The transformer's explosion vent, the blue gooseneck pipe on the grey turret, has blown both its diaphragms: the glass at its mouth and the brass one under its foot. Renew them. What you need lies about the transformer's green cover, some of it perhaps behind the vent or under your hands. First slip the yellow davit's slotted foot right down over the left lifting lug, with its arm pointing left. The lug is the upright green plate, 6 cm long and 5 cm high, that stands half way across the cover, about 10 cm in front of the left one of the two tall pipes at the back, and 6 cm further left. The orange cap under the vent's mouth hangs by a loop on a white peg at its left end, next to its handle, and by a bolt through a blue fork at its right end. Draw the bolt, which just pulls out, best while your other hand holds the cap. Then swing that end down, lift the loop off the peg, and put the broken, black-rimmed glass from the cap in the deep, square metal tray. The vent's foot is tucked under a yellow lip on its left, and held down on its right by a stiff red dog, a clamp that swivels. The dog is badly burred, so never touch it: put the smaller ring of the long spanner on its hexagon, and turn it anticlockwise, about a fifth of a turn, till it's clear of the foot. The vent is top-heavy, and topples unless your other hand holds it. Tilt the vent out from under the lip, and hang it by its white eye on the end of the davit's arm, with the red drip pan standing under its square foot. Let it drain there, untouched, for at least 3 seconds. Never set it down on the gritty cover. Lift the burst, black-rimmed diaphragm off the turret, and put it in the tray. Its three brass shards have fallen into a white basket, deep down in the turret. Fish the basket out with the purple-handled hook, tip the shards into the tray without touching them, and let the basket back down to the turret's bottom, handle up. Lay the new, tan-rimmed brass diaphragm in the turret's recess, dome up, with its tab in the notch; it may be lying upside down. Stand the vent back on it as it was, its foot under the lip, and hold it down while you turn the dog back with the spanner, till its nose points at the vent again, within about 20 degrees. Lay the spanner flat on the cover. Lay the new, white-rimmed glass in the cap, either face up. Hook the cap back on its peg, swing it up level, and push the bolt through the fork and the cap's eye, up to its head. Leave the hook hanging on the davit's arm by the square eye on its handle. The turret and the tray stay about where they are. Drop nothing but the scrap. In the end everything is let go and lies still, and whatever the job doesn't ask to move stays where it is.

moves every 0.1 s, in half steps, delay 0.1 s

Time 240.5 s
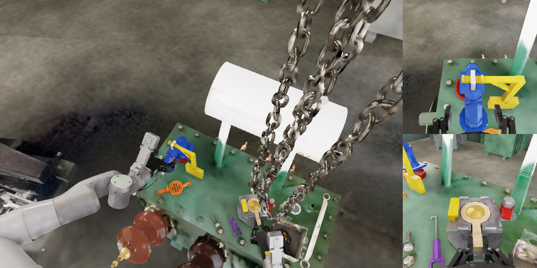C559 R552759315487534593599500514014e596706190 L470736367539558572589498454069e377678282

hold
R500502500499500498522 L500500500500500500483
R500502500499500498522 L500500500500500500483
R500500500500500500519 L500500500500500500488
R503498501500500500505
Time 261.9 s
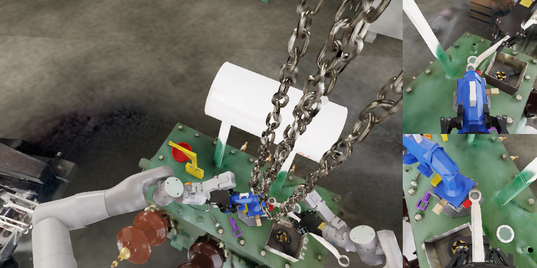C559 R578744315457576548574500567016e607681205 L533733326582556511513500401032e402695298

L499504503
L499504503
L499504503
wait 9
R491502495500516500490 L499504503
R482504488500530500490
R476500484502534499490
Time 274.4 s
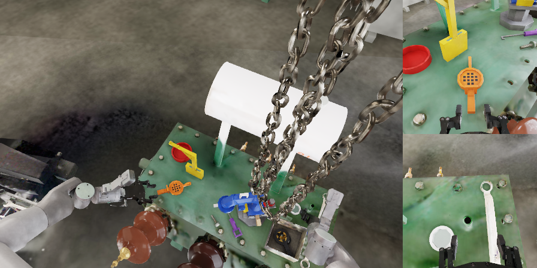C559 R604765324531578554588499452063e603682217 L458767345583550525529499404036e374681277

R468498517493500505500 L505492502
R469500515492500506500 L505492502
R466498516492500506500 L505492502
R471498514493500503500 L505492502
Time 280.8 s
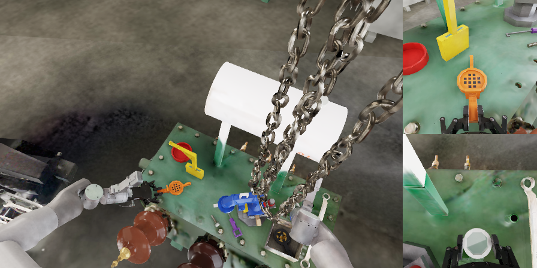C559 R586762331519584551592503461045e599682226 L463774347583550526530500405014e378688279

R470462469509484501490
R466468454505482502490
R462472444504480505490
R467478442503482503490e520496440 L511478491501506497490
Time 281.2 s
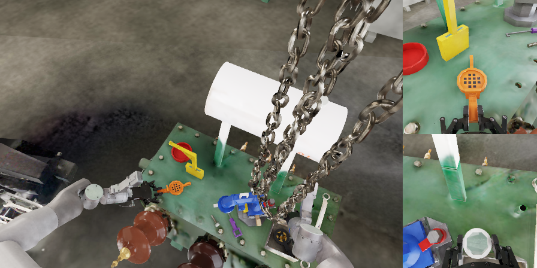C559 R578754323509581558596507474045e604679216 L463774347583550526530500405014e377688279

R470484437501484502490e517498441 L521458483501510497490
R467490436500486504490 L527446480504512498490
R469490435500486504490 L536460472506518498490
R471492434499486503490 L547478463505524496490
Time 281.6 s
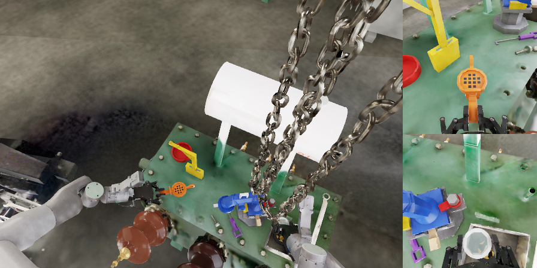C559 R571751311500581559598510486045e608677205 L467767343585549520522501403014e376685279

R472494432497486503490 L552486459502524495490
R465492437497484503490 L555482460504524494490
R462490440498482501490 L553480461505524496490
R457488442497482499490 L555478460505524496490
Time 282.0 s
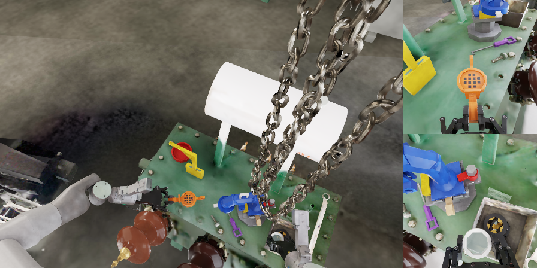C559 R564749298492581557599512497045e610674196 L476764334588547506505503400014e378687280

R449484454498480496490 L555474460504524494490
R441476468500478494490 L557470459502524495490
R440474475499478492490 L554470463503524497490
R437472494500478489490 L554464463505524496490
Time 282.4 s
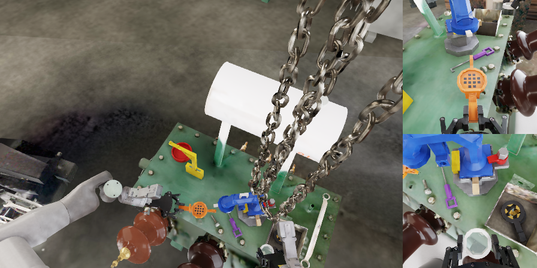C559 R553746289486583554599509511045e610673193 L487760326589545491487505401014e381690283

R436470512501478487490 L554460463505524496490
R433466521502478488490e491516567 L554458463504524494490
R433464528504478488490e486516575 L555458464504524494490e523522514
R433466532503478486490 L555458464505524496490e528524515
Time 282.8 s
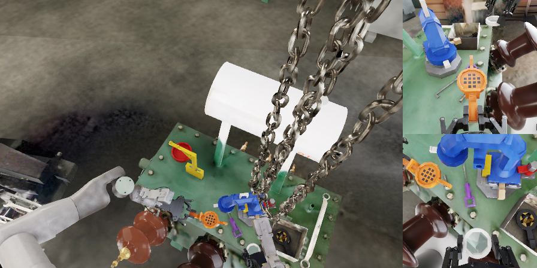C559 R541741290486585551597501526045e609674204 L497753317587543476470508405014e385692286

R438468534503480486490 L551458466502522495490
R459474528505488491490 L534470477503514497490
R468480522503490492490 L526476485503510497490
R472482520501490491490 L525476483501512497490
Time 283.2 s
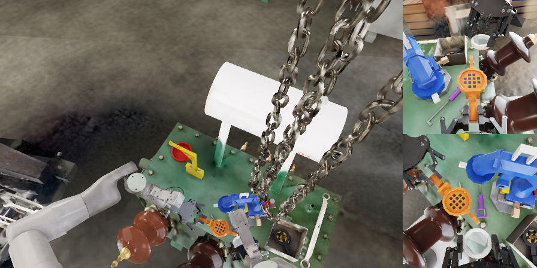C559 R531737294487586550593493536045e605674217 L505747311584542466458510410014e390695289

R470480521503490492490 L525478483501512497490
R475484519504492494490 L521482489502508499490
R479488513502494495490 L516486491502506499490
R485490511500496496490 L513488490501506497490
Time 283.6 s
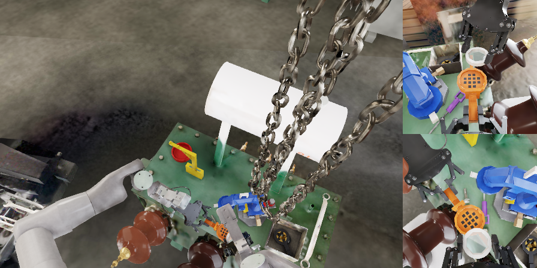C559 R526734297488586549590489542045e602673225 L509744308582542460452511413014e393696291

R489490509500496496490 L511492491502506499490
R491492510 L510492492
R491492510503496497490 L510492494500504500490
R490494508 L510492494499506498490
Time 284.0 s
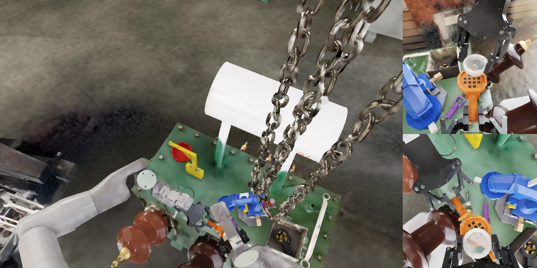C559 R523733298489586549589487544045e600672228 L512742307580542458449512415014e394697292

R490494508501496497490 L508492494
R496496506e495480513 L504496498
R500496504e499482507
R502496506
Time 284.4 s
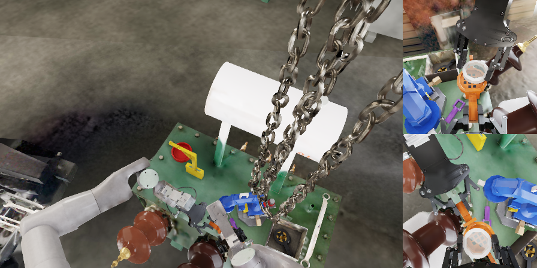C559 R522733299488587549587486546045e599671230 L513741306580542456447512416014e395697293

R499498503
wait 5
R504508505
R507516506
R508522503497498499490
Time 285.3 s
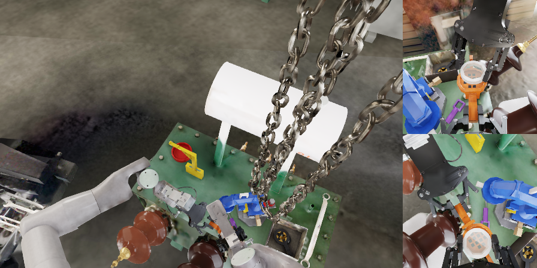C559 R522733300489586550587485546045e599670230 L513741306580541456447512416014e395697293

R507520501
R505514502
R504514500
R504516500
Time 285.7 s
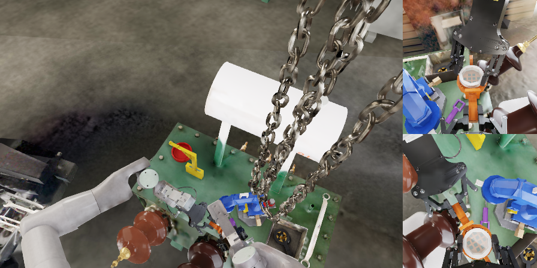C559 R523736300489586549587485547045e599672230 L513741306580541456447512416014e395697293

R504520498
R504514498
R502506499
hold
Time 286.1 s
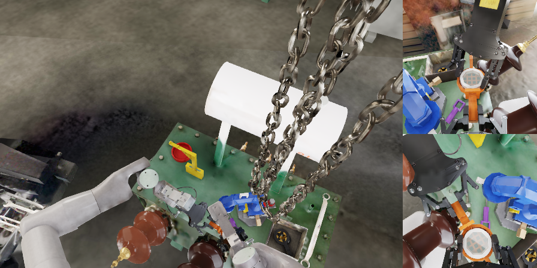C559 R523738300489587549587485547045e599673230 L513741306580541456447512416014e395697293

hold
hold
R500502500500500500514
R500502500500500500512
R500500500500500500510
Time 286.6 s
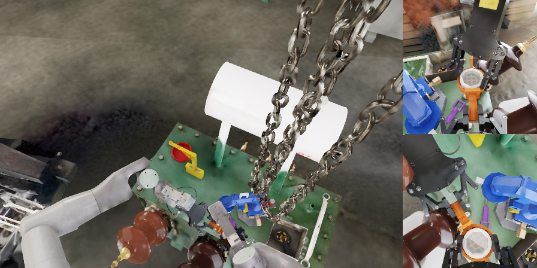C559 R523738300489587549587485547050e599673230 L513741306580541456447512416014e395697293

hold
hold
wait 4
R501474491 L507508471501492502490
R499448483 L516516444500482504490
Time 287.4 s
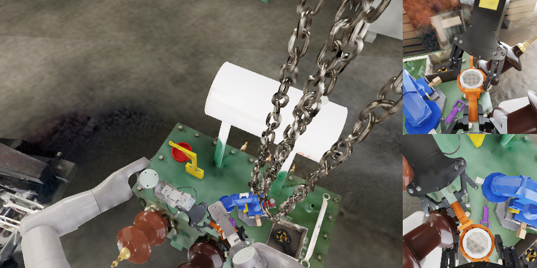C559 R523738300489587548587485547056e599672229 L513741306581542458449512415014e395697292

R498430486 L512522424499482507490
R502456495 L501524424496478512490
R503482503 L494524422496474517490
L494514444498486512490
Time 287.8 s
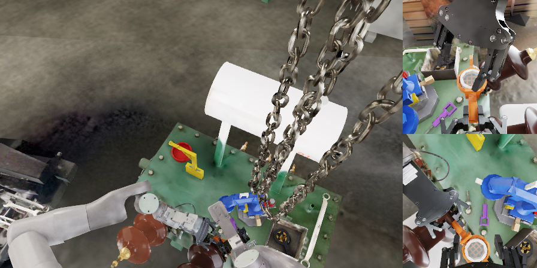C559 R523729297489587548587485547056e600667229 L516745294584547472464510407014e388695288

Re501484502 L475506467497490514490
Re501482502 L459506489497482525490
L445500503499480529490
L441492520498480527490
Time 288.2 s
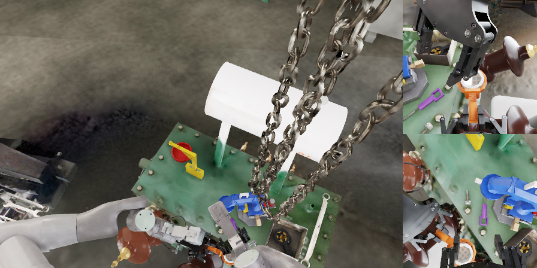C559 R523729297489587548587485547056e600665229 L510747288579558481475503403014e383691284

R497502499495500489500 L450490547499480524490
R497502497491502478500 L461490562501478519490
R492498501493500479500 L474492556503482512490
R496510500501502493500e481456523 L481494558501484508490
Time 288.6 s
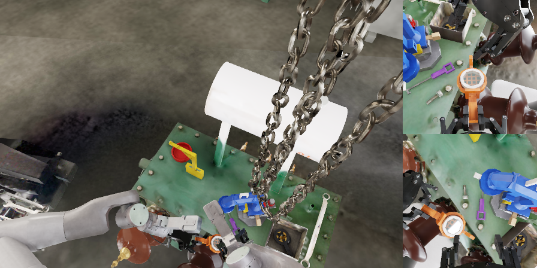C559 R523730296498590544586479547056e597662234 L501746297571570491489498401014e379685283

R501526493503506503500e499476498 L488496570500482506490
R509530485503508503500 L488494576500480506490
R502546478498502505500 L494494574500482506490
R498566468490496506500 L496492575502482506490e517522510
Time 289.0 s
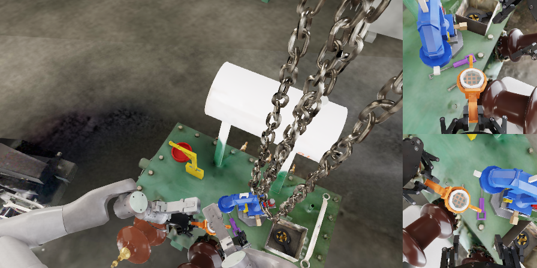C559 R523734295499588547588478543056e596659235 L498745310568574500502498400014e380685284

R497568467487496505500 L500492567502484504490e517524510
R496566469481494495500e485514521 L518490544499490509490
R491570469472488485500e465504545 L537488528498494516490
R489540485483490490500 L534482514500498506490
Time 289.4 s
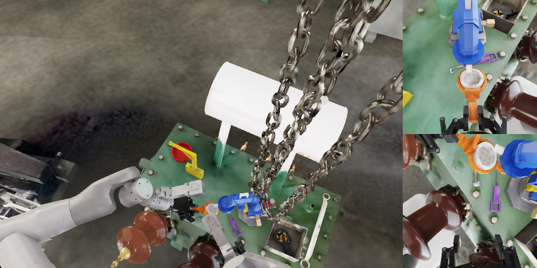C559 R523748289497593536585483549056e595664236 L499744321562579506512498401014e385689287

R488536514488494496500 L516490506
R487552531482494499500
R489552531484494498500 Le500486504
R490538543492498506500 Le498484505
